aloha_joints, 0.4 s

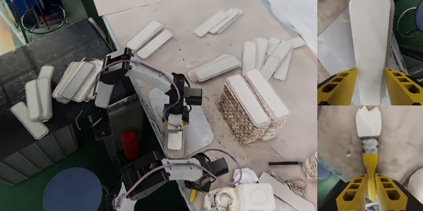R joints 6 105 62 -43 -5 -51, 321 -182 14, 5 10 -99, 84 -55 -1, 17. L joints -20 107 75 -56 10 90, 316 89 56, -3 -17 -99, -94 33 -3, 56. Camera 83 -496 1225, 13 50 -85, 97 -26 0
[-0.344, 1.873, 1.307, -0.972, 0.167, 1.564, 0.60, 0.106, 1.840, 1.089, -0.758, -0.092, -0.883, 0.18]

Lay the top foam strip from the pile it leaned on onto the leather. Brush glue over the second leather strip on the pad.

[-0.342, 1.910, 1.314, -0.987, 0.185, 1.556, 0.58, 0.106, 1.842, 1.096, -0.757, -0.090, -0.881, 0.15]
